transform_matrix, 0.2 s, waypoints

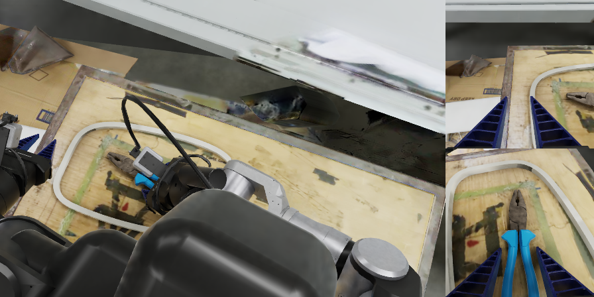R 272 248 13, 5 70 -72, 100 -7 0, 54. L 229 461 83, 84 13 -53, 15 -99 0, 36. Camera 23 -45 1100, 32 17 -93, 46 -89 0
right matrix: 0.052 0.997 0.053 0.272 0.714 -0.074 0.696 0.248 0.698 0.002 -0.716 0.013; gripper: 0.054
left matrix: 0.525 0.154 0.837 0.229 0.081 -0.988 0.132 0.461 0.847 -0.002 -0.531 0.083; gripper: 0.036

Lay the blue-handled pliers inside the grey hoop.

right matrix: 0.066 0.996 0.063 0.278 0.721 -0.092 0.687 0.202 0.690 0.000 -0.724 0.073; gripper: 0.058
left matrix: 0.526 0.153 0.836 0.229 0.078 -0.988 0.132 0.461 0.847 -0.004 -0.532 0.083
